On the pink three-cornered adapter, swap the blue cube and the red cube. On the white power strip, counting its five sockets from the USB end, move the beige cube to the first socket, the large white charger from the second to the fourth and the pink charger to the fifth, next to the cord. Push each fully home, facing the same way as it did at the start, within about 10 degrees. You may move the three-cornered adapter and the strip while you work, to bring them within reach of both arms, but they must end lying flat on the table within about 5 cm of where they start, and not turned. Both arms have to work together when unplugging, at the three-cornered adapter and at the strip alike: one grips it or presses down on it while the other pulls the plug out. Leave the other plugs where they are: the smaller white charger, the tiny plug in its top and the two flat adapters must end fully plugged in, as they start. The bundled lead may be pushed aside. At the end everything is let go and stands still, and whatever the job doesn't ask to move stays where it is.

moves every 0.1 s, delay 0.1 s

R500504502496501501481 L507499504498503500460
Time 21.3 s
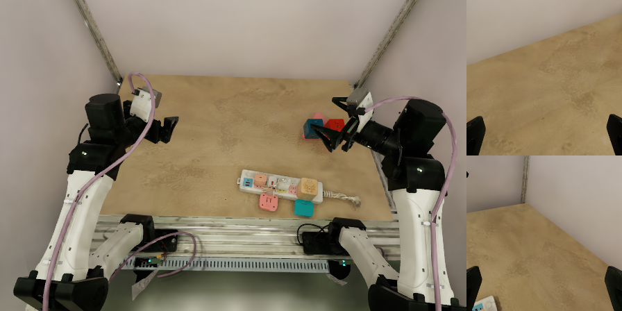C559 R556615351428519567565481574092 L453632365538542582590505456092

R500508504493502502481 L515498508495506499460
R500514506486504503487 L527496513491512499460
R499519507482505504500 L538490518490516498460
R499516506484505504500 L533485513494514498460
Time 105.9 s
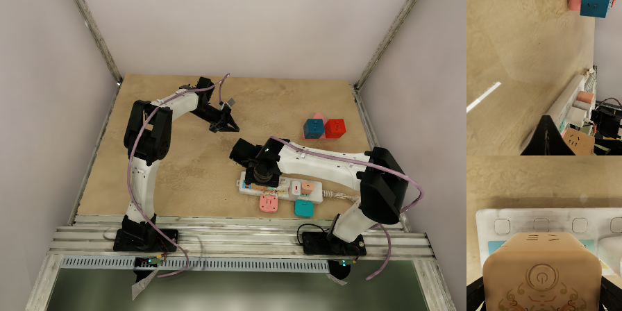C559 R527690340507596526599497485058 L509686390583554485551416483000

hold
hold
R500500500
R500500499
R499500499
R499500498
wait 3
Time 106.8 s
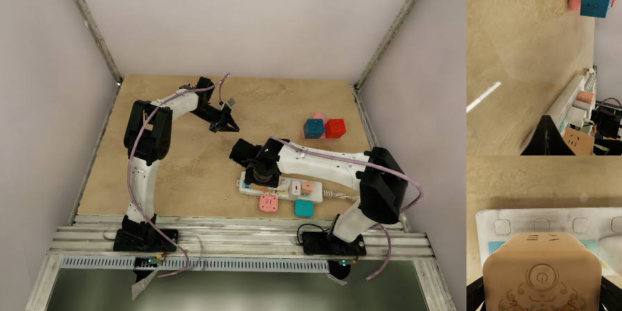C559 R527690340507596526599497484058 L509686390583554485551416483000

hold
hold
hold
hold
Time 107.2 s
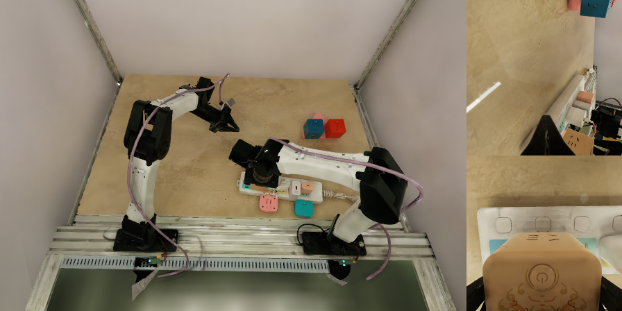C559 R526690339507596526599497485058 L509686390583554485551416483000

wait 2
R501501501
R501502501
R501503501
R501505501
R500505501
R499505501
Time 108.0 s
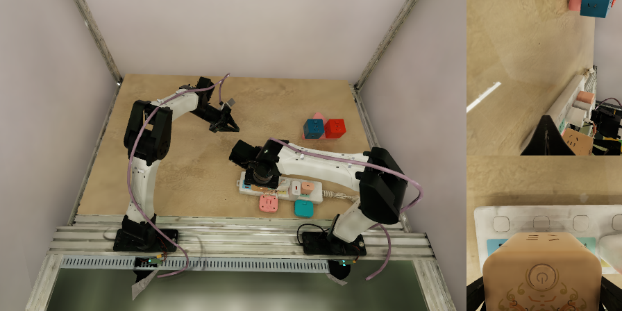C559 R527691339507596526599497485058 L509686390583554485551416483000

R499506502
R499509502
R499512501501500501490
R499515501
R499517501500500502490
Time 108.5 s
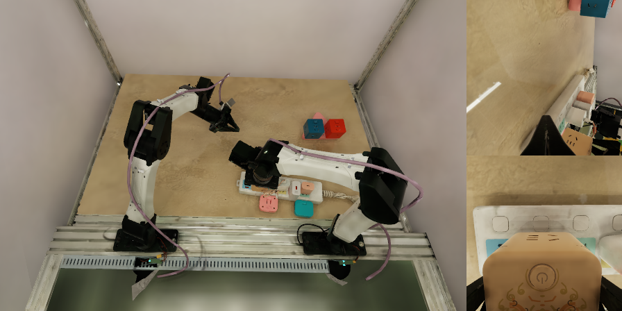C559 R527691339507596526599497486058 L509686390583554485551416483000

R499520502
R499523502
R499525502
R499525501
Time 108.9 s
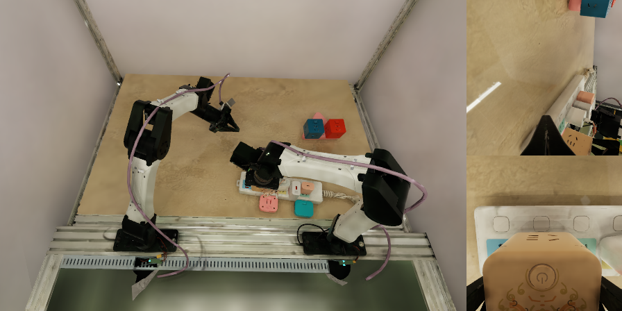C559 R527691339506596528599498486058 L509686390583554485551416483000

R498525501
R498525501
R498525501
R498525501
R498525501
R498525501
R498525501
R498525502
R499525502
R499525502
R498525501
R498525501
R498525501
R498525501
R500500500500500500490
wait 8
R501495501
R501489501
R499485501499500499490
R496480501497500499490
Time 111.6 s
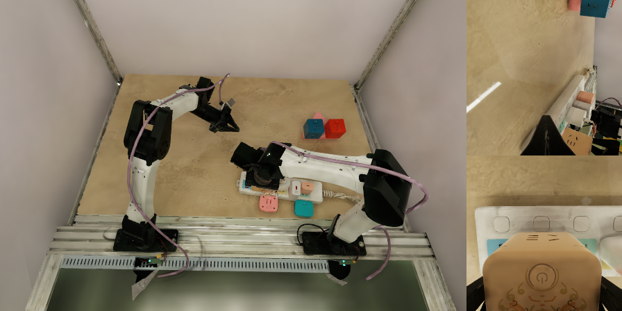C559 R527691339505596528599499486058 L509686390583554485551416483000

R495484502
R496493502
hold
R500502500
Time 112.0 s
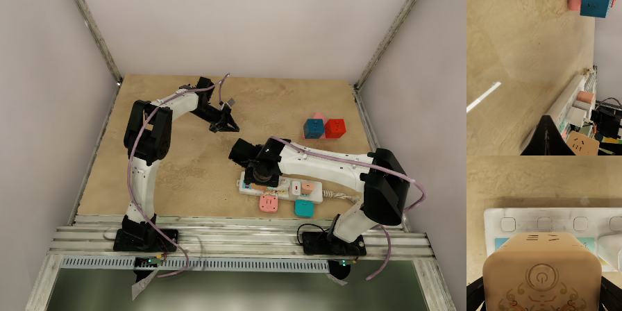C559 R526688339506596528599498486058 L509686390583554485551416483000

R501503501
R501503501
R500502501
hold
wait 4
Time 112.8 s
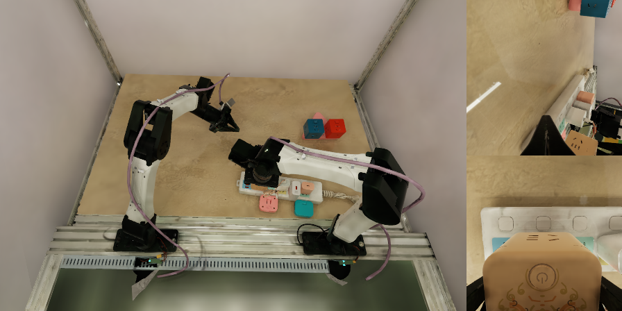C559 R526688339507596527599497486058 L509686390583554485551416483000

hold
hold
hold
hold
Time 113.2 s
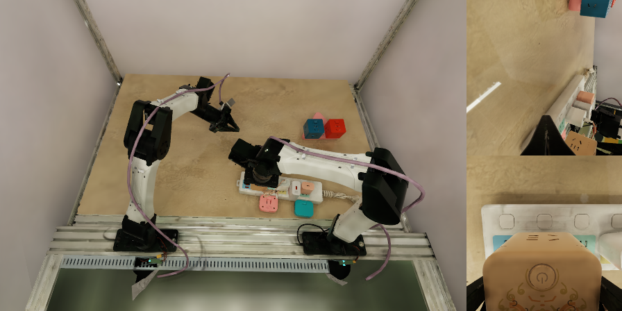C559 R526689339506596526599497486058 L509686390583554485551416483000

hold
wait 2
R501501500
R501502501
R501502501
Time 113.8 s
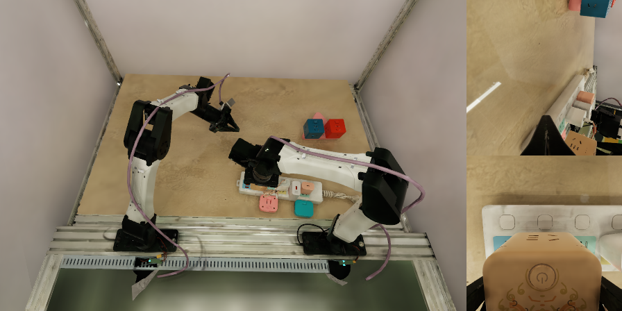C559 R526689339506596526599498486058 L509686390583554485551416483000

R502503501
R502504501
R502504501
R501504501
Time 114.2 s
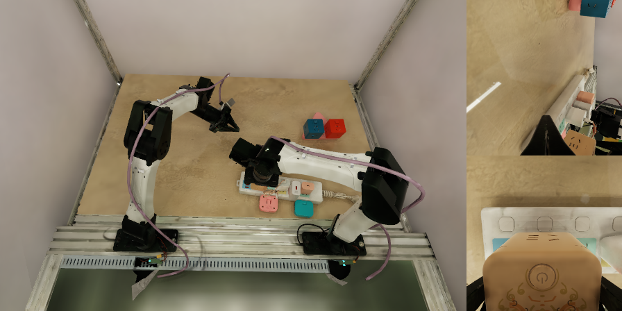C559 R526689339506596526599498486058 L509686390583554485551416483000

R501504502
R501503501
R501502500
hold
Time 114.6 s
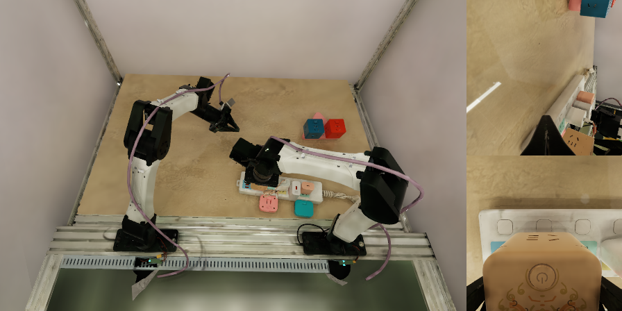C559 R526690340506596526599498486058 L509686390583554485551416483000

hold
hold
hold
R500501498
R500500498
R499500498
R499500498
R499500498
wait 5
R499499498
R499499498
R499499498
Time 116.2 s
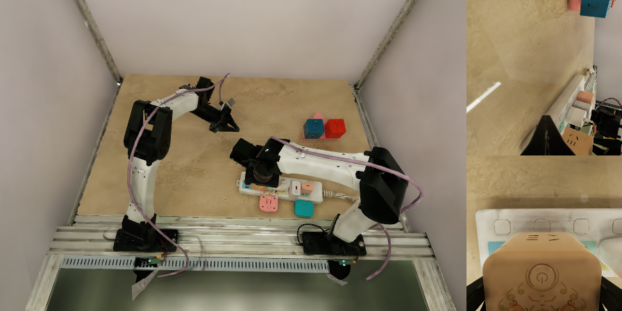C559 R527690340506596526599497486058 L509686390583554485551416483000

hold
hold
hold
hold
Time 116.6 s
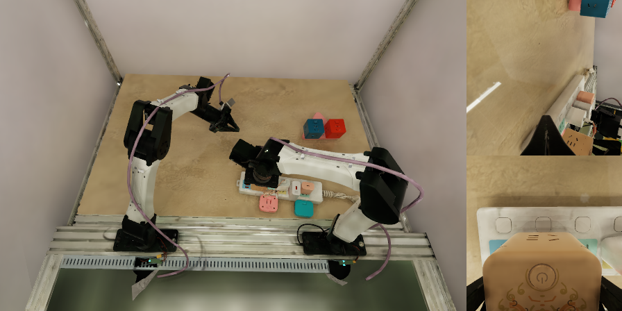C559 R526690339506596526599498486058 L509686390583554485551416483000

R500500500
R500502500
R500503500
R500504500
R500505500
R499505501
R499508501
R499510501
R500513502
R500516502501500501490
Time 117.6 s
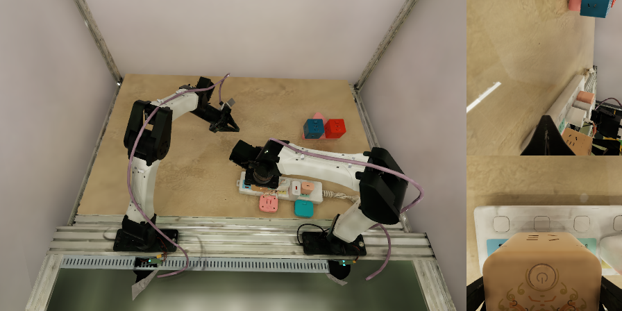C559 R527691339506596526599497486058 L509686390583554485551416483000

R500518502
R500521502
R500524502
R500526502
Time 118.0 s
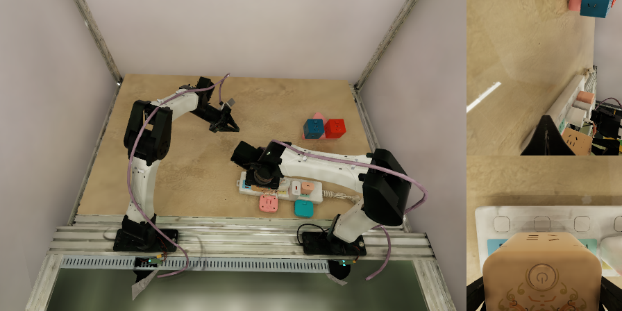C559 R527692339505596527599499486058 L509686390583554485551416483000

R500520502
R500511502
R500511502
R500510502
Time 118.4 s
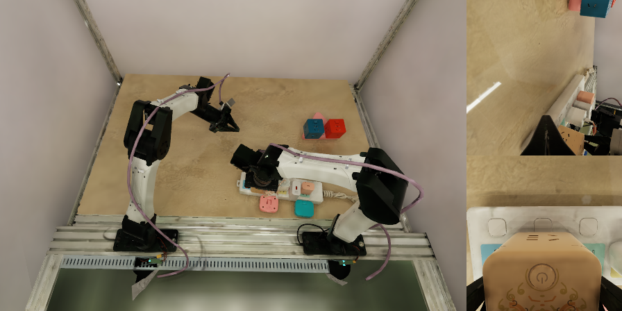C559 R527695339505596527599499486058 L509686390583554485551416483000

R500507502
R500507502
R500507502
R500507502
R500507502
R500507502
R500507502
R500507502
R500507502
R500507502
R500507502
R500505501499501500516
R501502501500500500516
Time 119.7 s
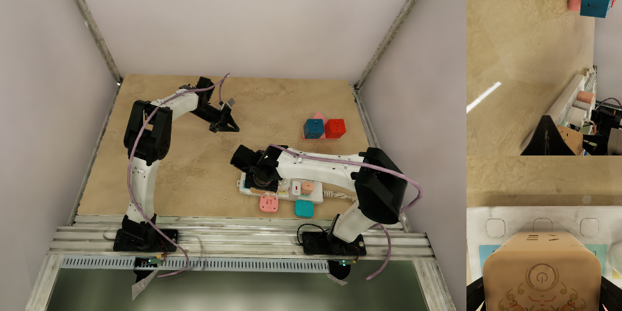C559 R527696339505596527599499486058 L509686390583554485551416483000

R501502501500500500515
R501503501
R500492498
R500481495
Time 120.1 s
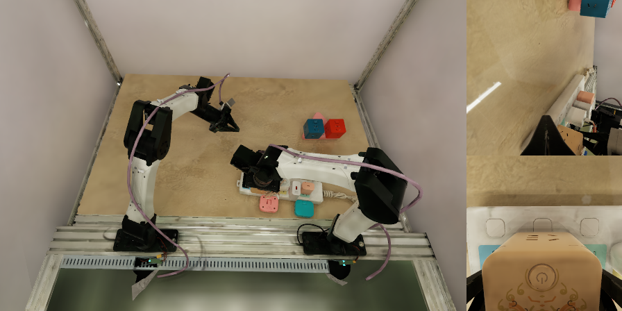C559 R527696339505596527599499486073 L509686390583554485551416483000

R499463490
R497445487
R508445499
R523454512502500501500
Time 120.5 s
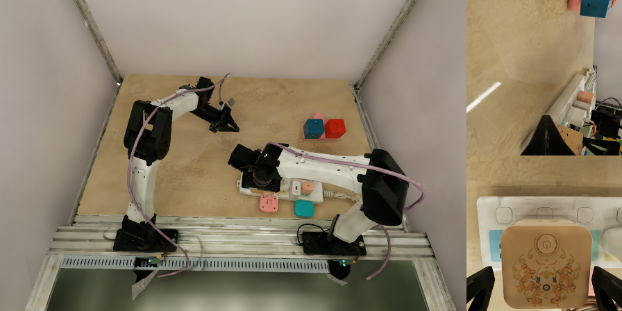C559 R525688336504596527599499487073 L509686390583554485551416483000

R533472516
R538484524501498497500
R536491528502496497500
R537494532503494498500
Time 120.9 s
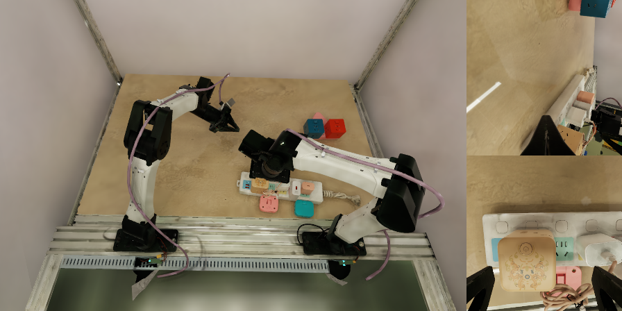C559 R532680341504596529599500485073 L509686390583554485551416483000

R527497523502494499500
R524497525503493500500
R522497527503493501500
R528497533503493502500
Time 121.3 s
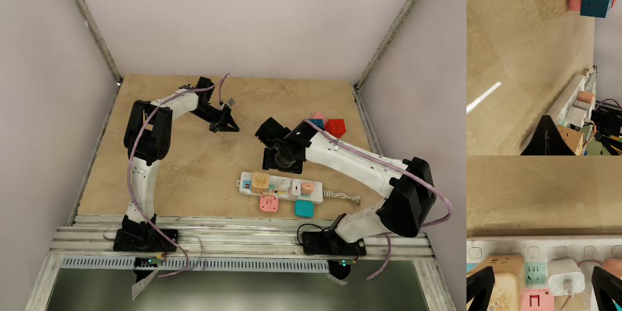C559 R542679348507595530599497487073 L509686390583554485551416483000

R522496527503495502500
R520496527504493502500
R520496528504492502500
R526497533504492502500
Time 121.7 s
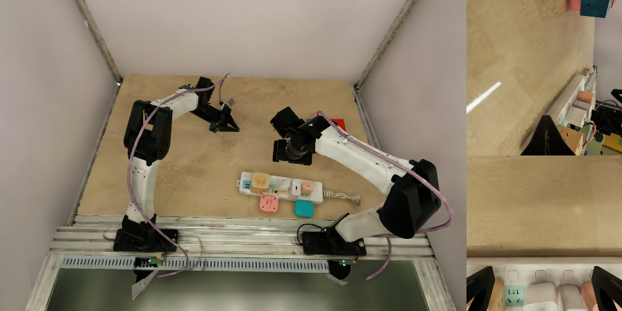C559 R551680356506595531599497488073 L509686390583554485551416483000

R522496528504494502500
R520496528505493502500
R520497529504492502500
R526497535505493502500
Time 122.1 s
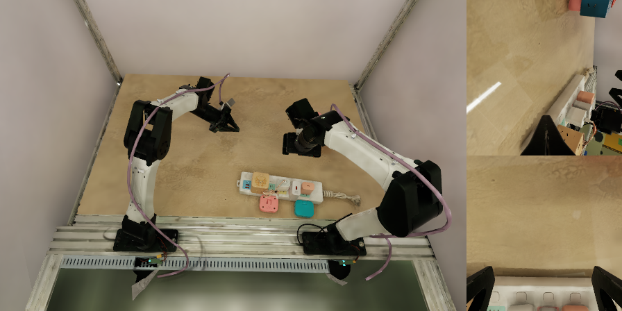C559 R559679363505594533599498490073 L509686390583554485551416483000

R522498529504494502500
R519499531504493502500
R518498535505492502500
R524496541505492502500
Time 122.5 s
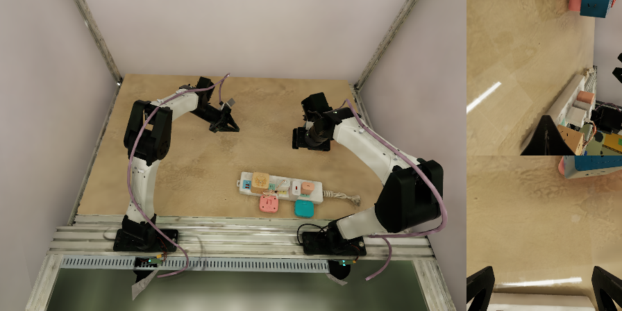C559 R567680369504594534600498492073 L509686390583554485551416483000

R520493537506494502500
R516489536507493502500
R512489533508493502500
R513490533507494502500
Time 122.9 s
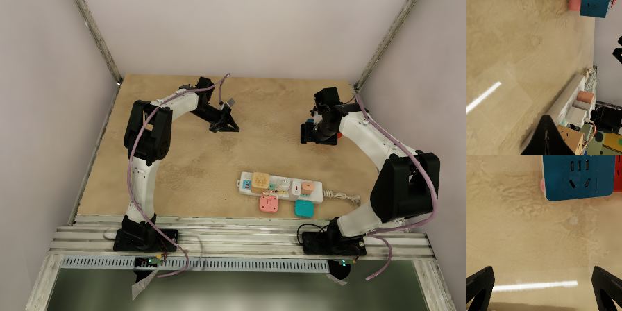C559 R575681376503594534600498495073 L509686390583554485551416483000

R515491532507495502500
R511491528507496502500
R508490525507496502500
R506490523506496502500
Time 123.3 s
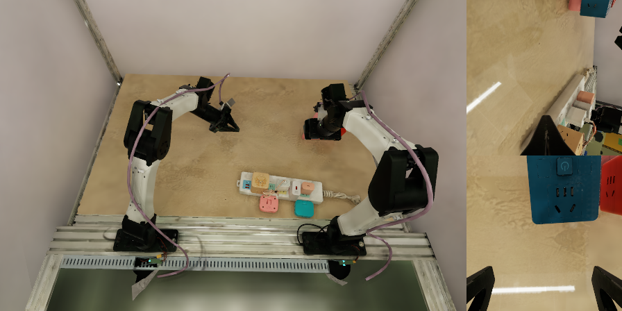C559 R579682381502594535600499497073 L509686390583554485551416483000

R507489523506497502500
R508490523506497502500
R508490522506497502500
R508491522506497502500
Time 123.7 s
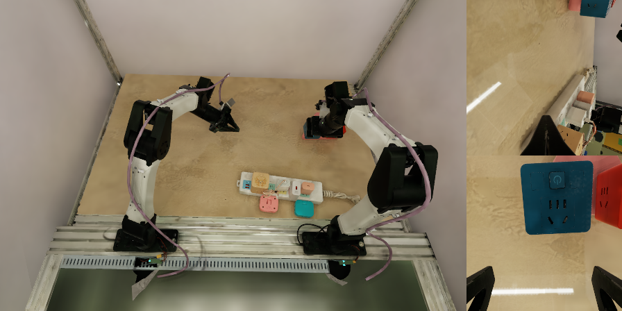C559 R581681383502593536600499498073 L509686390583554485551416483000

R506491520506497502500
R504490518506498502500
R502490516506498502500
R501490516506498501500
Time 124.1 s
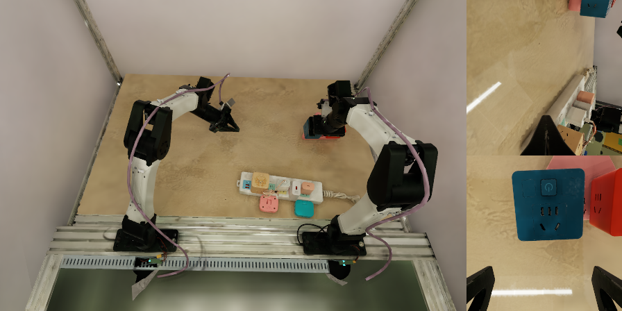C559 R582681385501593536600499499073 L509686390583554485551416483000

R501490516506498501500
R502490516506498501500
R502491514505499501500
R502494509503499501500
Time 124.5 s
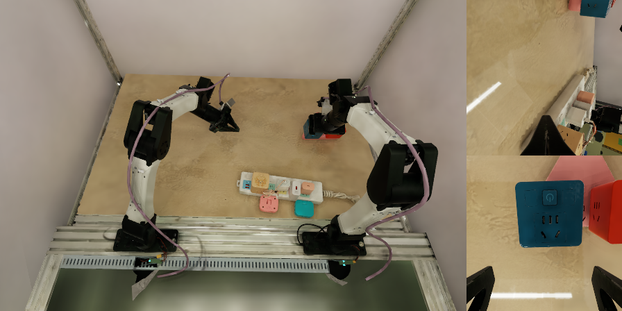C559 R582680387500592539600500500073 L509686390583554485551416483000

R500498504
hold
hold
hold
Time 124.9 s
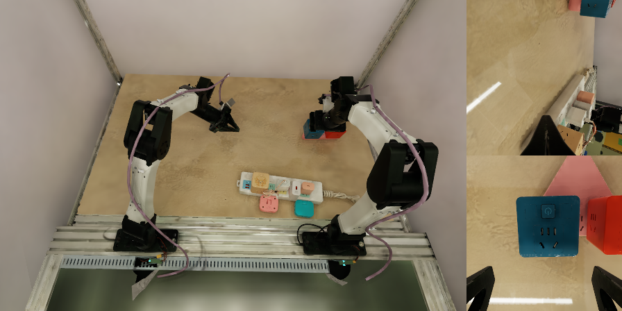C559 R583679389499591541600500501073 L509686390583554485551416483000

hold
R501507504
R503514508
R504524515500499500500
R506528518
R505526516
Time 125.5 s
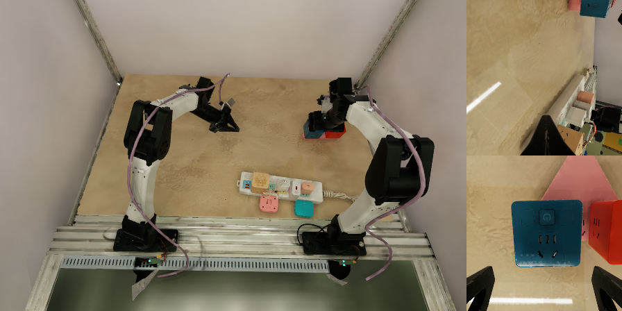C559 R583683391499592540600500501073 L509686390583554485551416483000

R503523513
R501520509
R500519506
R500519503
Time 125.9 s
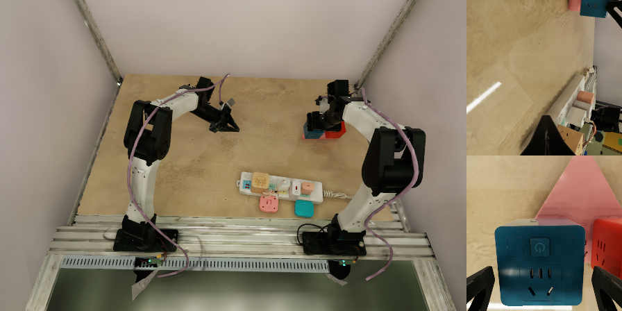C559 R584689397499591541600500502073 L509686390583554485551416483000

R500516499
R500516497
R500517496
R500519496
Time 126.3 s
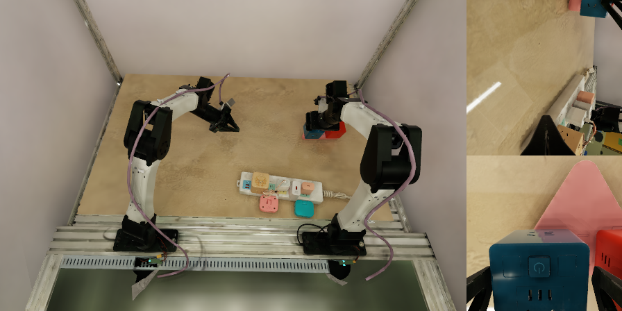C559 R584691399499590543600500502073 L509686390583554485551416483000

R500521496497499500500
R500518495497499500500
R500514493
R500511492
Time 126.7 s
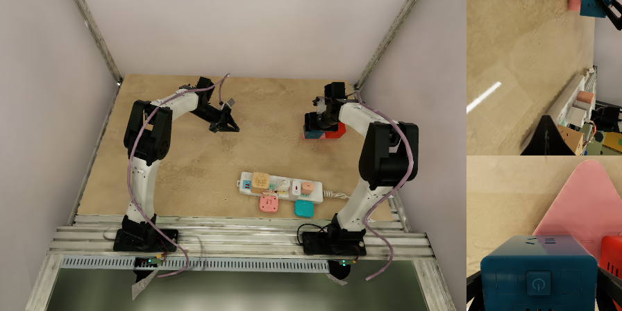C559 R584693400499590543600500502073 L509686390583554485551416483000

R501510491
R501511491
R501511491497500500500
R501509492
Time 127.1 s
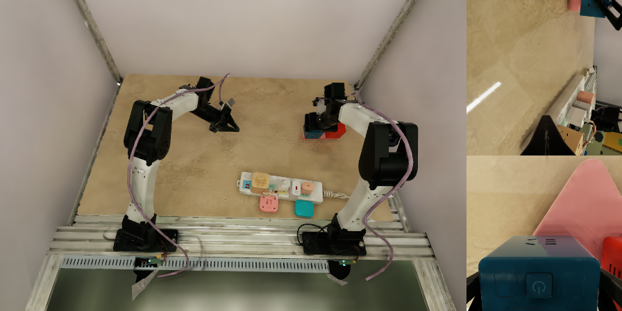C559 R584694400498591542600501503073 L509686390583554485551416483000

R500504495
R500501498
hold
hold
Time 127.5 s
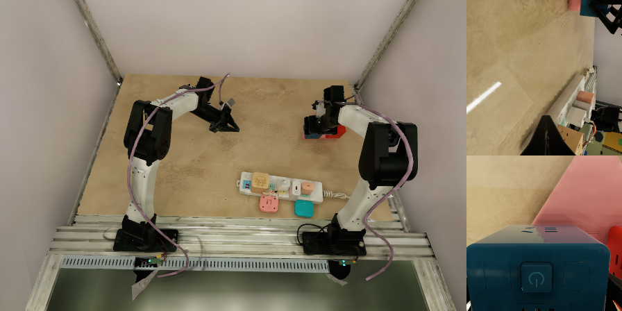C559 R584696398498591540600501503073 L509686390583554485551416483000

hold
R499499500500500500460
R498499500500500500460
R498499500500500500460
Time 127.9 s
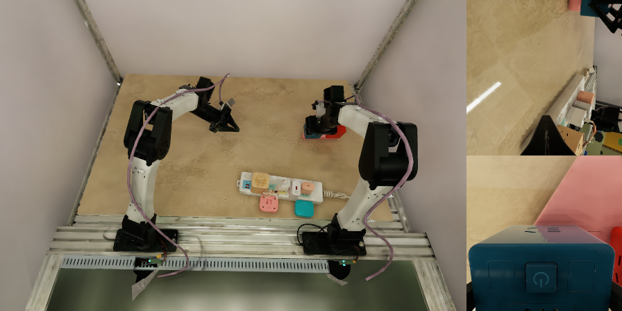C559 R584696398498591540600501503062 L509686390583554485551416483000

R499499500500500500460
R499499500500500500460
hold
R499489500
R499479500
R486474495500497500490
